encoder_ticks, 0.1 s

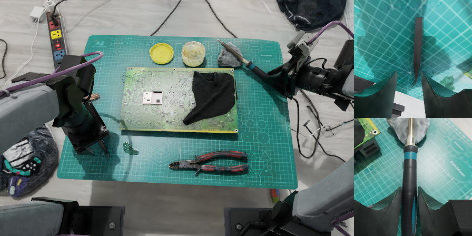R joints -25 109 52 -4 -63 -58, 382 -253 32, 57 72 -40, 78 -62 -1, 23. L joints -6 84 41 -48 -4 -41, 183 198 21, 1 7 -100, 57 -82 -6, 34. Camera 23 -8 631, 36 1 -93, 1 -100 -1
1769,3293,2637,2003,1332,1385,23,1976,3002,2519,1504,2000,1582,34

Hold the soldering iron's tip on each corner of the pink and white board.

1769,3293,2637,2003,1332,1385,23,1976,2944,2618,1394,2000,1582,34
